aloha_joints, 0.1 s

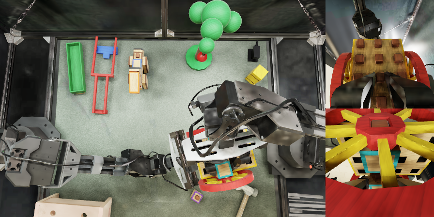R joints -10 6 -22 31 118 81, -41 -130 354, -50 -15 -85, 24 -97 3, 31. L joints -9 37 8 -19 -90 -164, -10 -120 308, 23 -70 67, 96 29 -2, 12. Camera 14 -3 861, 15 1 -99, 1 -100 0
[-0.154, 0.650, 0.146, -0.332, -1.565, -2.854, 0.20, -0.179, 0.103, -0.381, 0.540, 2.064, 1.409, 0.53]

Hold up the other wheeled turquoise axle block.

[-0.153, 0.658, 0.152, -0.329, -1.560, -2.855, 0.00, -0.180, 0.101, -0.383, 0.543, 2.062, 1.405, 0.00]
